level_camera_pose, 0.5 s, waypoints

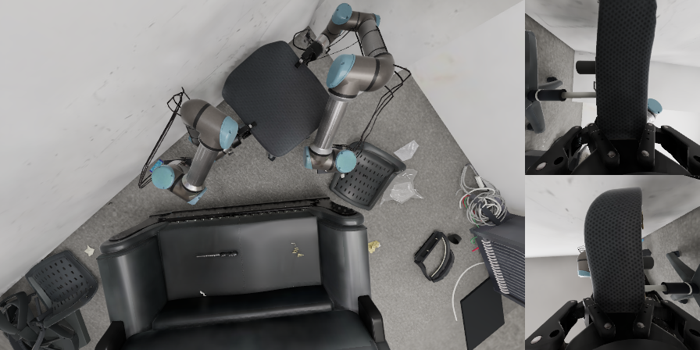R 216 1069 429, -69 -5 -72, 6 99 -12, 77. L 10 1060 150, 83 -5 55, -11 -99 7, 72. Camera 1526, 4 99 -11, 100 -4 0
R554767357431495428506599488077 L503765287583495555489401507072

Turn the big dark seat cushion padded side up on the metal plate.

R554767357431495428506599488088 L503765287584495555491401506088
